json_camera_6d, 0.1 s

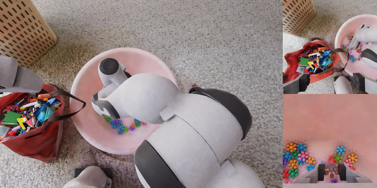R -148 -45 840, -12 19 97, 44 -87 22, 24. L -354 -10 449, -2 28 96, 100 0 2, 77. Camera 871, 0 -27 -96
{"right": {"position": [-0.148, -0.045, 0.840], "rotation": [-0.892, -0.452, -0.024, 0.436, -0.872, 0.224], "gripper": 0.024}, "left": {"position": [-0.354, -0.010, 0.449], "rotation": [-0.006, -0.960, 0.279, 1.000, 0.000, 0.021], "gripper": 0.077}}

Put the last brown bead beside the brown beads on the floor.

{"right": {"position": [-0.052, -0.053, 0.783], "rotation": [-0.919, -0.392, 0.024, 0.387, -0.891, 0.238], "gripper": 0.020}, "left": {"position": [-0.354, -0.010, 0.449], "rotation": [-0.006, -0.960, 0.279, 1.000, 0.000, 0.021], "gripper": 0.077}}
